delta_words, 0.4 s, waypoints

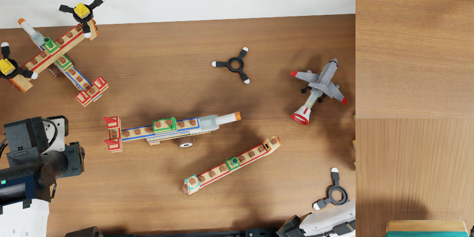R 531 852 183, -2 100 -1, 10 -1 -99, 31. L -263 685 174, -7 91 41, 99 0 16, 55. Camera 893, -1 93 36, 100 1 0

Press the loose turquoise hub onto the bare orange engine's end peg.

R left 67 up 59 away 57 tipaway 1 ccw 29 tipright 2 close 31 L right 0 open 1
